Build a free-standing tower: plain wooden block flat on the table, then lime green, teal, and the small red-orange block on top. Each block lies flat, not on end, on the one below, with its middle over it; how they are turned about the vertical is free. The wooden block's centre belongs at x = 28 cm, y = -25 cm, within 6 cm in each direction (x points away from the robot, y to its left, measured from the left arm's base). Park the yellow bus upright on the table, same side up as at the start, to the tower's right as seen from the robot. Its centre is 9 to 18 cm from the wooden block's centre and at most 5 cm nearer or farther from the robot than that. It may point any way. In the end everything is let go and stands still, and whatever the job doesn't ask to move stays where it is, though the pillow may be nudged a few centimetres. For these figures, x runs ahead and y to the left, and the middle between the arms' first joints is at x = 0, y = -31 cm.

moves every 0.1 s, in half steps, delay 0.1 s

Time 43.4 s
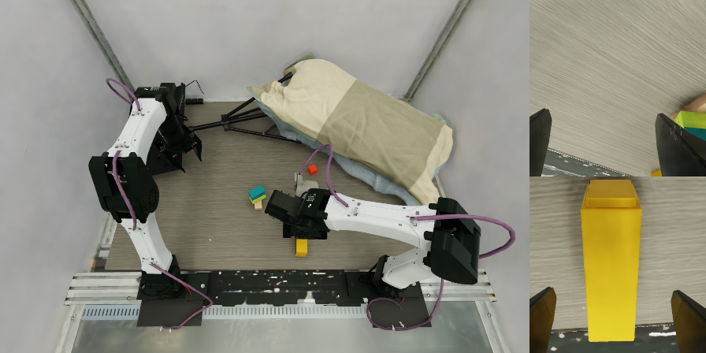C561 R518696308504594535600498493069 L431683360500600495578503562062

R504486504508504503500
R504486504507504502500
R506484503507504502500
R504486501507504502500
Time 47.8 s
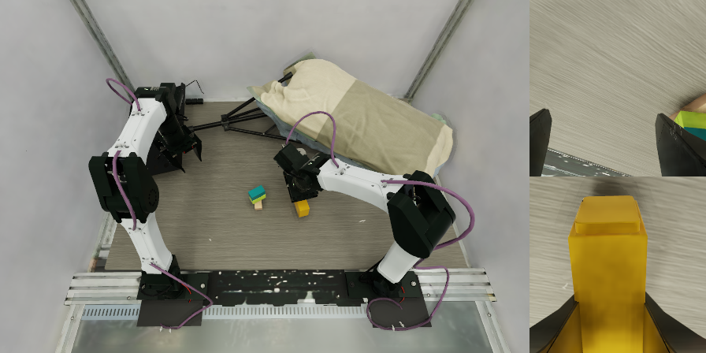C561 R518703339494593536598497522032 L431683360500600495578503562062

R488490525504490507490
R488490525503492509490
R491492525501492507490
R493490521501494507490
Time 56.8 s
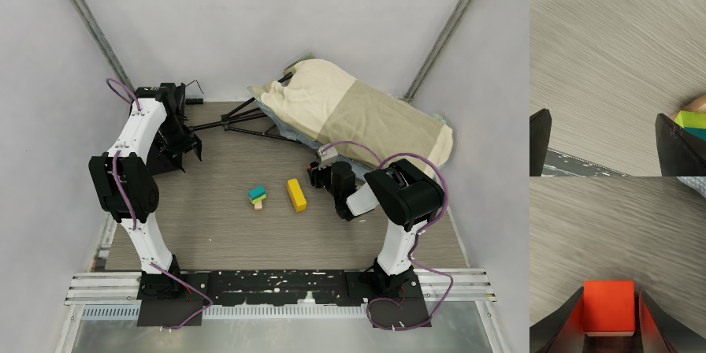C561 R532710372462532587592502540028 L431683360500600495578503562062

R499500496500500500490
R499500496500500500490
R500500497497500500490
R497466494
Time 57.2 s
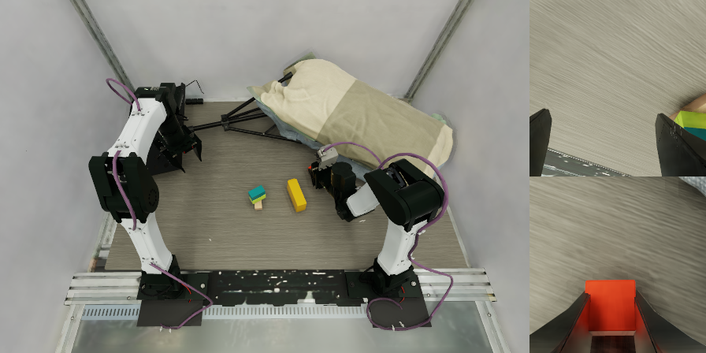C561 R532710372462532587592502540024 L431683360500600495578503562062

R497434489
R481396469500498500490
R467376451500496500490
R452410438496496499490
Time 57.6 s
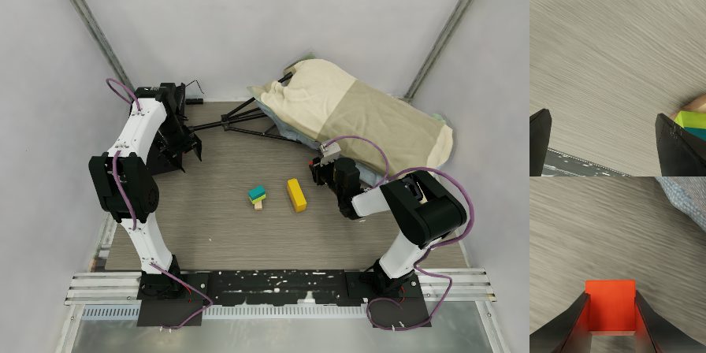C561 R530698370460529587591502541025 L431683360500600495578503562062

R452452436487500496490
R456482443483504494490
R471496461483508494490
R465482470492508497490
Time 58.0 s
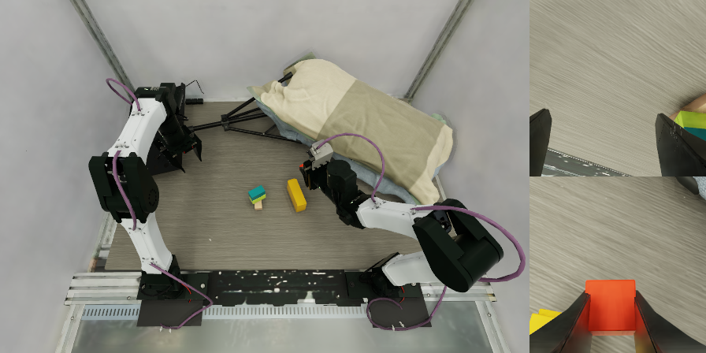C561 R521688358454530583588501548025 L431683360500600495578503562062

R457470472496510501490
R440464466500508503490
R450464474501508504490
R449466479501510504490
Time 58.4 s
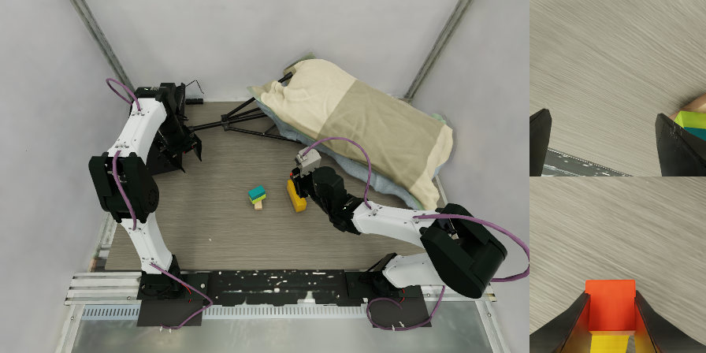C561 R513687352454534582587500549024 L431683360500600495578503562062

R447468482501512504490
R434468478501510504490
R441478482499508504490
R444494488499510501490
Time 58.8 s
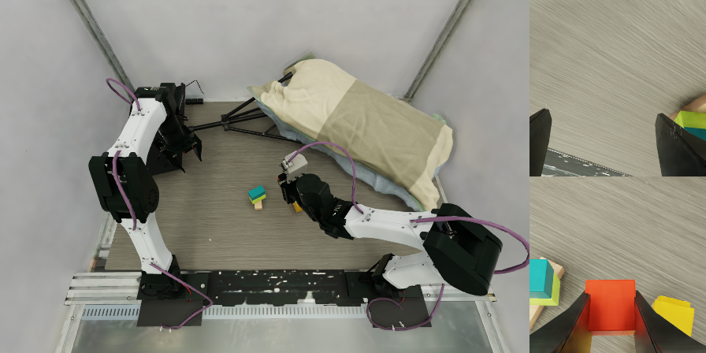C561 R501682345451532581586501552025 L431683360500600495578503562062

R444504491497510500490
R436502492499510501490
R438500490500508503490
R460494499501510504490
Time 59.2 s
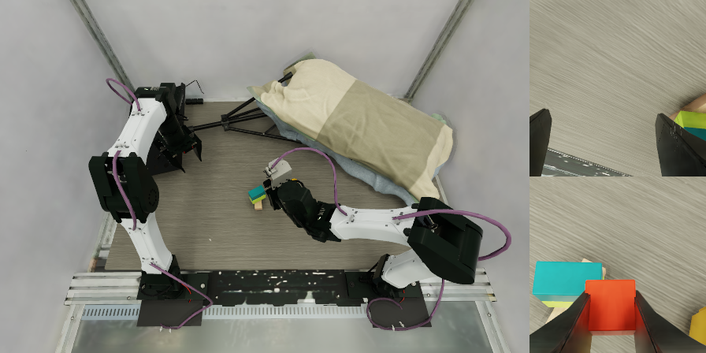C561 R493684341451534580585500552025 L431683360500600495578503562062

R473496512501510504490
R476498521500510506490
R473500524501508507490
R471498522501508507490
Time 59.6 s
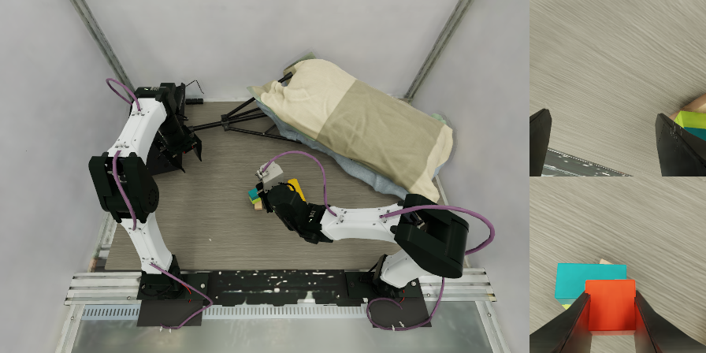C561 R488687340452535580585499552025 L431683360500600495578503562062

R473494521503506509490
R471488522504506510490
R471486522504506510490
R470486521504506510490
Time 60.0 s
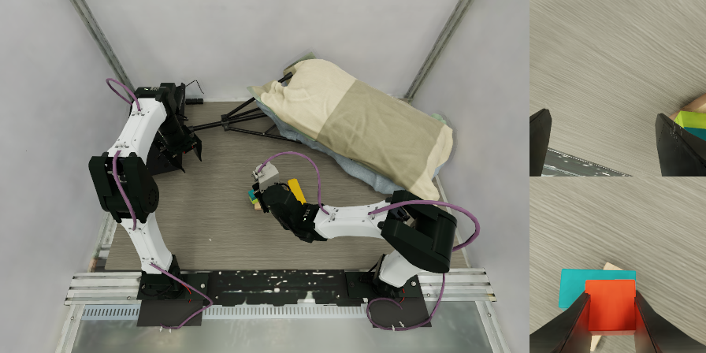C561 R486689341452536580585499552025 L431683360500600495578503562062

R476486518503506509490
R480484517503506509490
R484482515503506509490
R486480514503506509490
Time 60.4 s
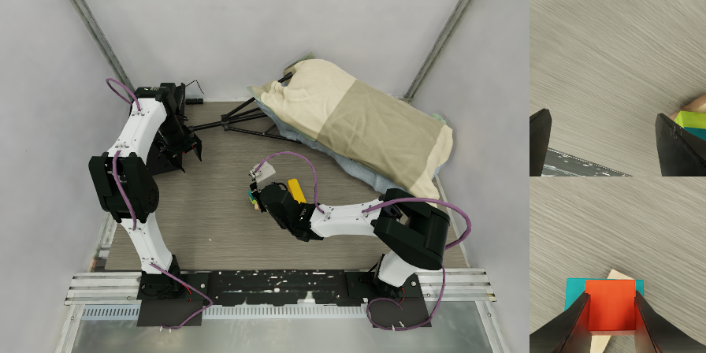C561 R484690342452536580585499552025 L431683360500600495578503562062

R486482514503506509490
R486482514503506509490
R488484511503506509490
R496490507503504506490
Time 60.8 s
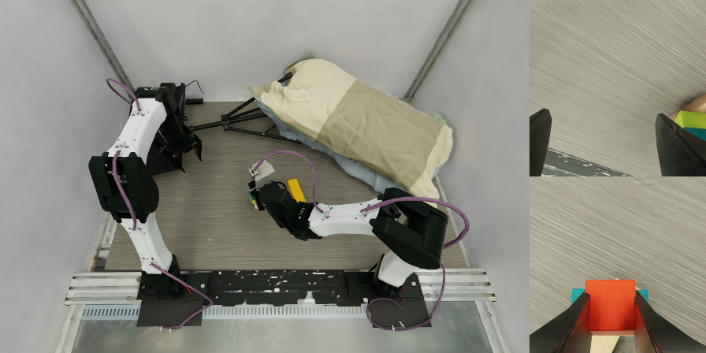C561 R483689343452534581586500551025 L431683360500600495578503562062

R501496504
hold
hold
R501504499
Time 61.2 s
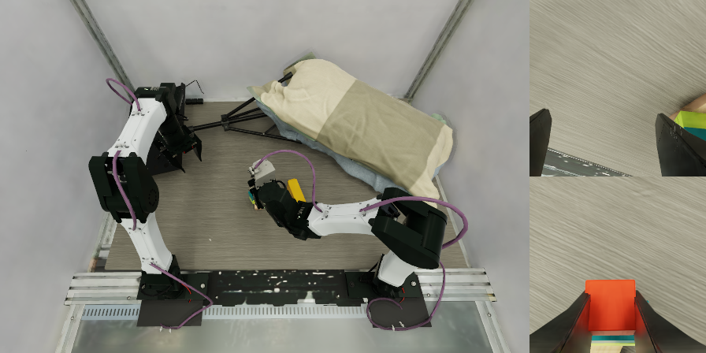C561 R482687344452532582587502550025 L431683360500600495578503562062

R501504499
R501504499
R500504497
R501504499
R501504499
hold
R500512497
R500518497
R500524497
R503526497
R504526496
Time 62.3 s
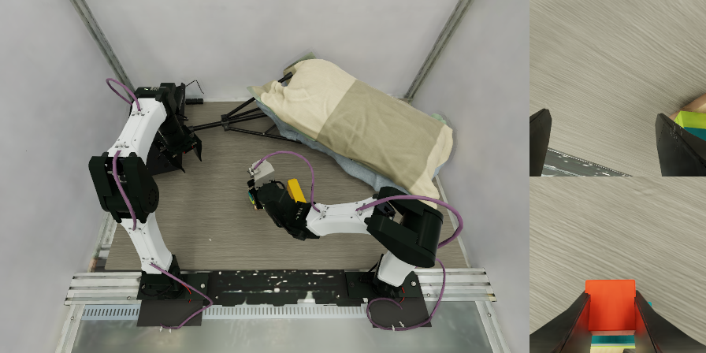C561 R482689344452532582587502550025 L431683360500600495578503562062

R507528496
R507526496
R507520496
R507512496
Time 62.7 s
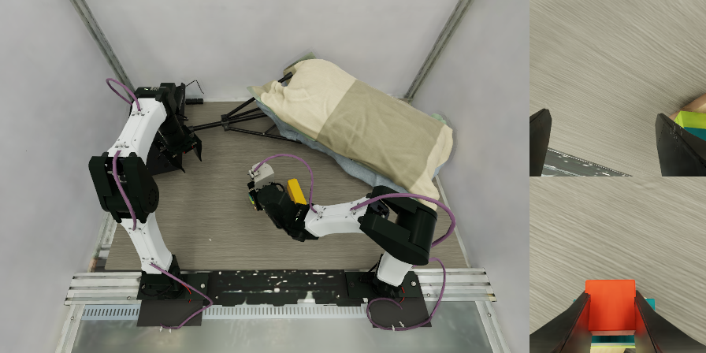C561 R481692344452532582587502550025 L431683360500600495578503562062

R507508496
R507510496
R507508496
R503504497
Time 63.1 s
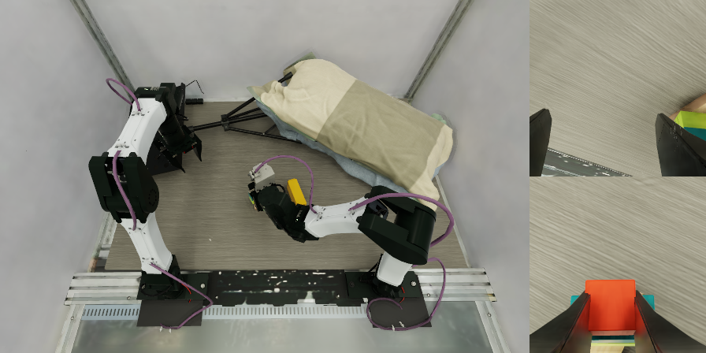C561 R482693344452532582587502550025 L431683360500600495578503562062

hold
hold
hold
R501500499501500501540
R501498499501500501540
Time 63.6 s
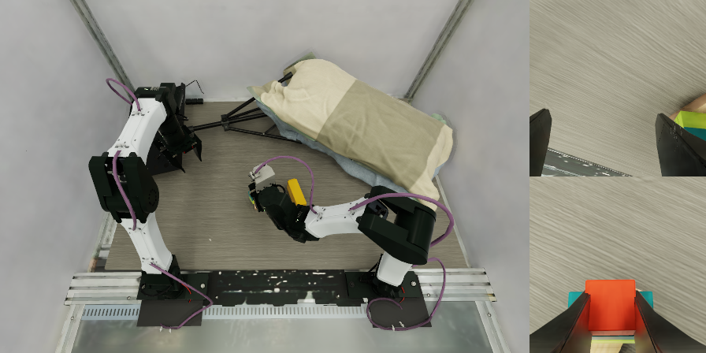C561 R482693344453532582587502550028 L431683360500600495578503562062

R501498499500500500532
R500494500
R499468501
R499442501
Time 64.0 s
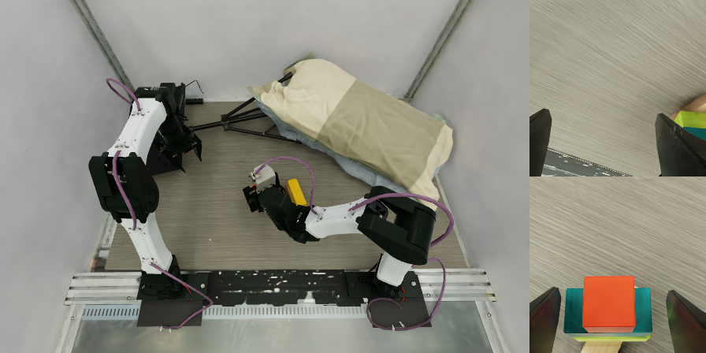C561 R483694344452532582587502550063 L431683360500600495578503562062

R499410501
R494378503
R494370503
R500382500
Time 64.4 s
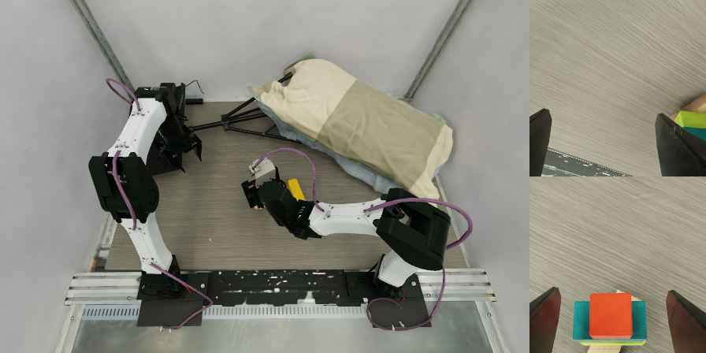C561 R482686344452532582587502550063 L431683360500600495578503562062

R506430497
R509468497496502493500
R510494496496500493500
R506498497497500494500
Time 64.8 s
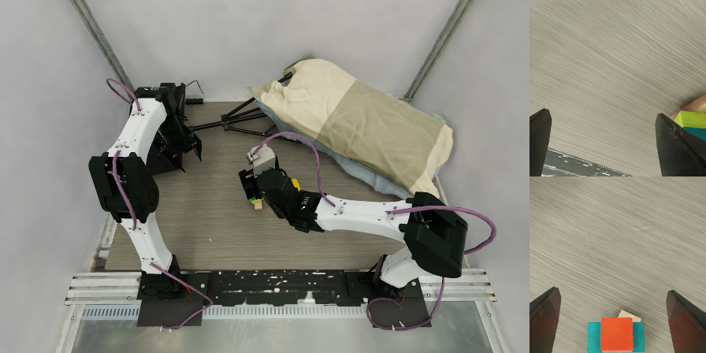C561 R481671344452529582587503550063 L431683360500600495578503562062

R501490499
R501488499
R500484500
R499482501
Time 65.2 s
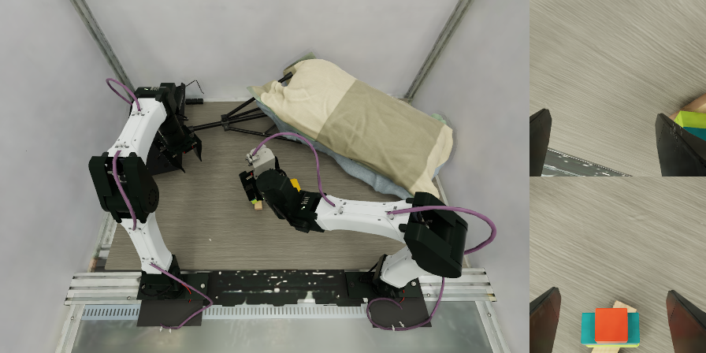C561 R482673344453533582587501550063 L431683360500600495578503562062

R497480503
R499484501
R500492500
hold
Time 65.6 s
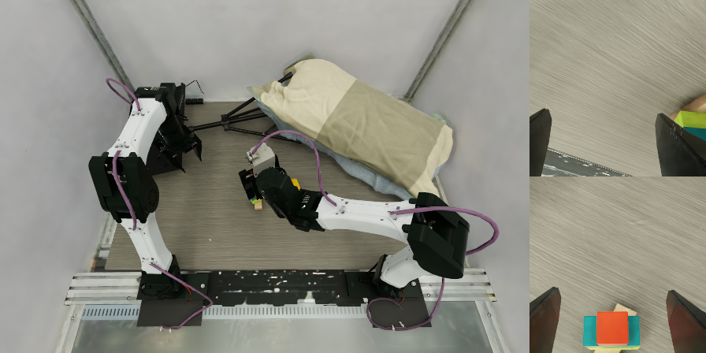C561 R482671344453532582587502550063 L431683360500600495578503562062

hold
hold
hold
hold
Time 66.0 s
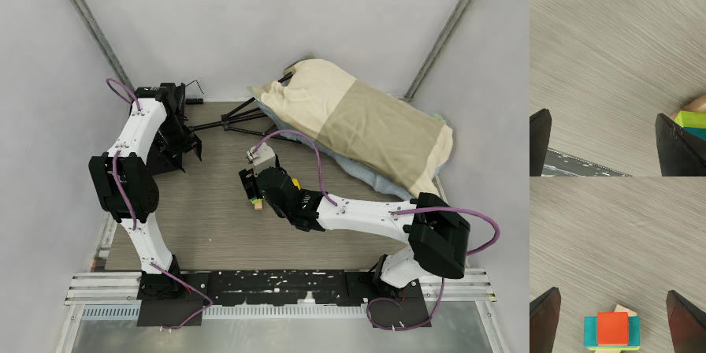C561 R482670344452532582587502550063 L431683360500600495578503562062

hold
hold
hold
hold
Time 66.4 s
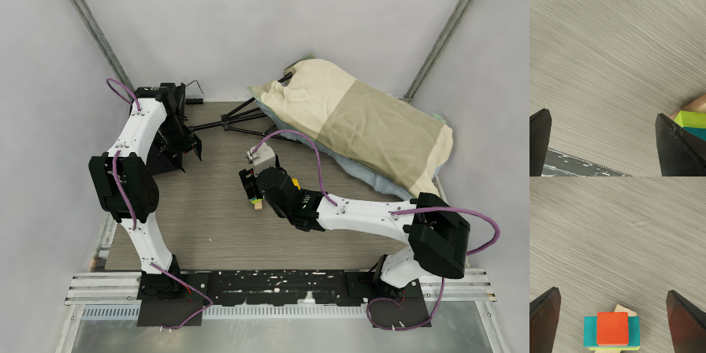C561 R482670344452532582587502550063 L431683360500600495578503562062

hold
hold
hold
hold
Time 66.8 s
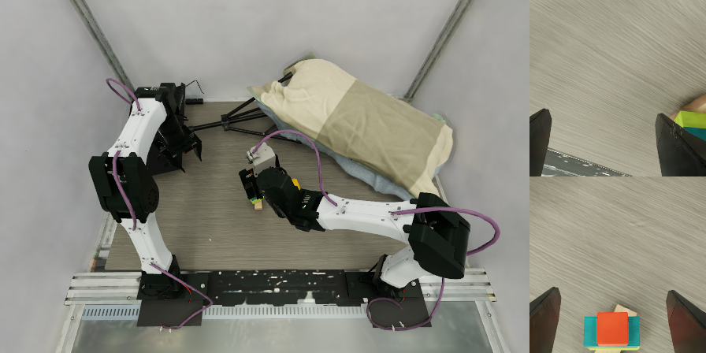C561 R482670344452532582587502550063 L431683360500600495578503562062

done
